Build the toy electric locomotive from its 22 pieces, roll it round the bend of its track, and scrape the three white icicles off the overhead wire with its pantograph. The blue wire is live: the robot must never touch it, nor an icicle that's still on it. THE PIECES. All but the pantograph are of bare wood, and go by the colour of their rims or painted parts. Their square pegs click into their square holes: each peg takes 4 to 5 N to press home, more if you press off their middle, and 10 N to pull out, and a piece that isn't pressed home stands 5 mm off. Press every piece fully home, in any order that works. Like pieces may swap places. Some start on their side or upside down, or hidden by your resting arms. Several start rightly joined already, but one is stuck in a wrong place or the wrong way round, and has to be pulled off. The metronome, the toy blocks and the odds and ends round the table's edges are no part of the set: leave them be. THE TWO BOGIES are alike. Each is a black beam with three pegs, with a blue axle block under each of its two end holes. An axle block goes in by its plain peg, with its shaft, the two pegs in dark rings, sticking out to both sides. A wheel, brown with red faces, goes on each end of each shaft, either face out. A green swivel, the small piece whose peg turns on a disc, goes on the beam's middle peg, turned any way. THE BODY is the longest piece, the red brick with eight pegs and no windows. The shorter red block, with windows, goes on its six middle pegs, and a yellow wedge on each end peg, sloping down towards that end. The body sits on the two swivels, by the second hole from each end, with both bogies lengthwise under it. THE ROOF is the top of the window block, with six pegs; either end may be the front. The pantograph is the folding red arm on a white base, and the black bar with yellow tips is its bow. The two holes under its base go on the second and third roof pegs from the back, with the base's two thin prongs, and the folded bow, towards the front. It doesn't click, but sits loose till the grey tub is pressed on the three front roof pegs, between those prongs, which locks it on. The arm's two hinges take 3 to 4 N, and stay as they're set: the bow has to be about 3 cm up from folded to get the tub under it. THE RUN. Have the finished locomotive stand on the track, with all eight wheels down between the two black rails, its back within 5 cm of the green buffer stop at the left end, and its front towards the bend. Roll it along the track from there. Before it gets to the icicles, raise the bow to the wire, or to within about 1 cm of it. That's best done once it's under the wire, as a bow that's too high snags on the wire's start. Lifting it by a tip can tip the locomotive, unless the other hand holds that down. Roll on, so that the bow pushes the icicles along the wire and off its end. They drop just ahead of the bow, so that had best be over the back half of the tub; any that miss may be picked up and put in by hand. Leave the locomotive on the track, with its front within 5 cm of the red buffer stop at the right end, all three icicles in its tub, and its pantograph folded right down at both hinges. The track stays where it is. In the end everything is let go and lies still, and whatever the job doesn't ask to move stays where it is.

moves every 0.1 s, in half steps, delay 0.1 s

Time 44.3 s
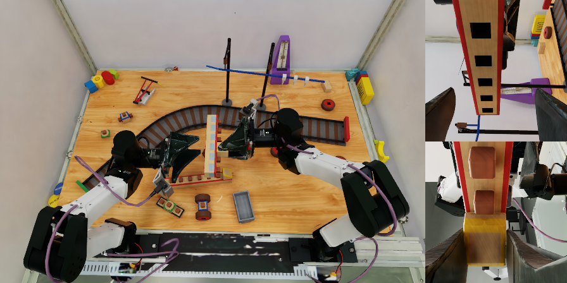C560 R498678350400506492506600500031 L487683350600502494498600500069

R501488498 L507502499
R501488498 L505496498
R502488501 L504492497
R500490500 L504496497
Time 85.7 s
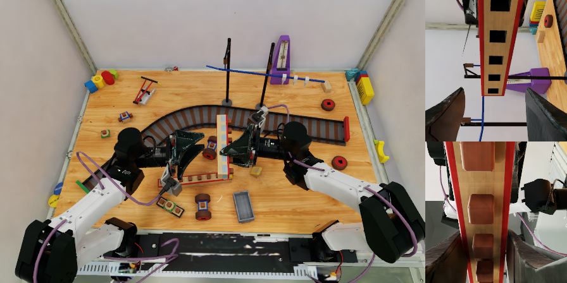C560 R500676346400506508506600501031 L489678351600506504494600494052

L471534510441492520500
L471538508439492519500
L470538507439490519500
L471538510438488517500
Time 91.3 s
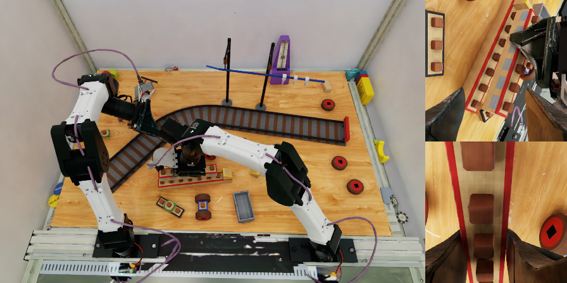C560 R477722349484598508487490599031 L454696373587550499542426447052

R530504484495498488490 L504496502
R530502484495498488490 L504498502
R530502484495498488490 L503498504
R532502485495498488490 L503498504
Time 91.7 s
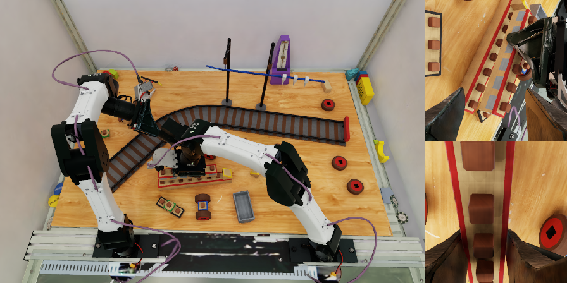C560 R477722349484598508487490599031 L454696373587549499541425448052

R532502485495498488490 L503498504
R532502485495498488490 L503498504
R530502484495498488490 L503498504
R530502484495498488490 L503498504
R529502485494498490490 L503500504
R529500485494500490490
R528500485494500490490
R528500485494500490490
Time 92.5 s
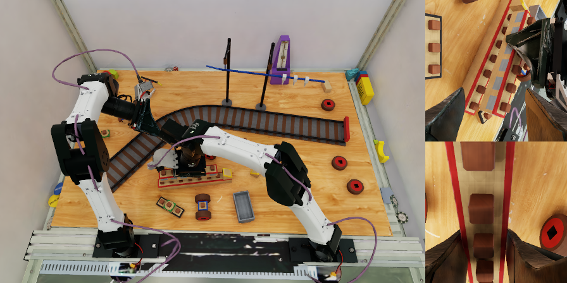C560 R478723349485599507486490599031 L454696373588548499540425447052

R528498485494500490490
R528498485494500490490
R528500485494500490490
R528500485494500490490
R528498485494500490490
R528498485494500490490
R527498486494500490490
R527498486494500490490
R527498486494500490490
R529502487494500490490
R530504488494500490490
R529506490494502490490
R529508494494502490490
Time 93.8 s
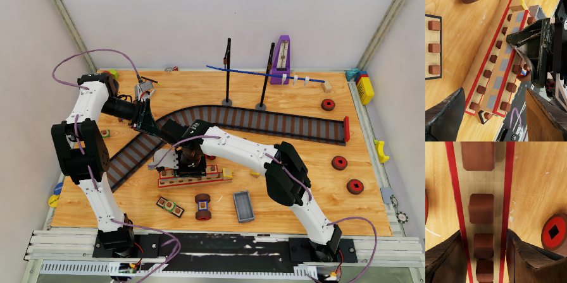C560 R478723349486599507486491599031 L454696373588548499540425446052

R529508496494504490490
R528508498494504490490
R527508495494502490490
R524508492494502490490
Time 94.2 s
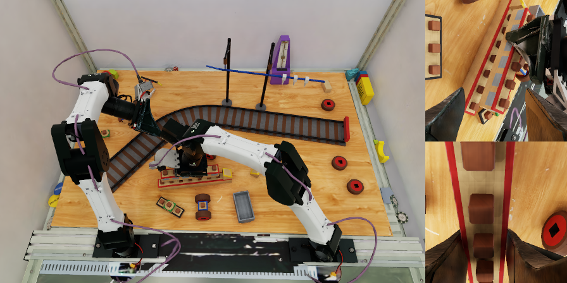C560 R479724350486599507487491599031 L454696373588548499540425446052

R522508491494502490490
R522508491494502490490
R522508491494502490490
R522508491495502493490
R520508492495502493490
R520508492495502493490
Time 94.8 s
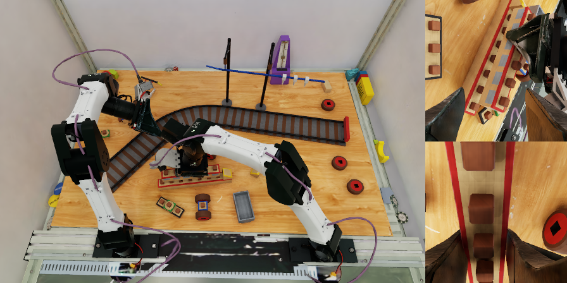C560 R480724349487599506487492599031 L454696373588548499540425446052

R516504495496502494490
R514504494496502494490
R514504494496502494490
R514504494496502494490
R514504494496502494490
R514504494495502496490
R512504495495500496490
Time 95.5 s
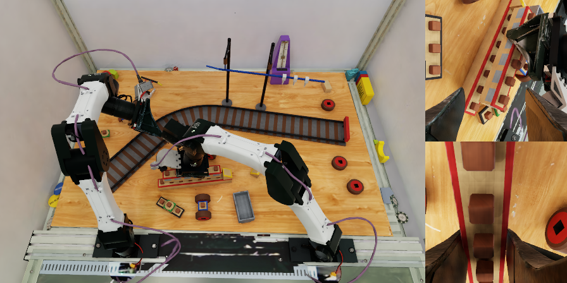C560 R481724349488599506487493599031 L454696373588548499540426446052

R511502496
R511502496
R509502495
R507502495
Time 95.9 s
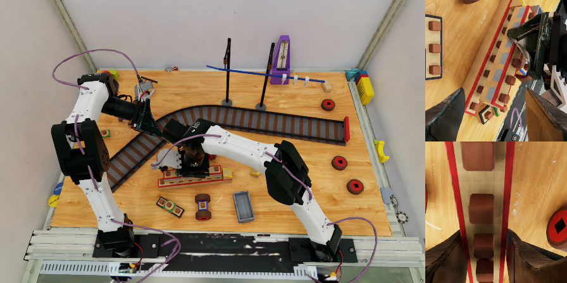C560 R481724349489599505488493599031 L454696373588548499540426446052

R507502495
R506502496
R506502496
R506502496
R506502496
R506502496
R506502496
R504502495
R504502497
R504502497
R502504496
R502504496
R502502496
R502502496
R502502496
R502502496
R502502496
R501502498
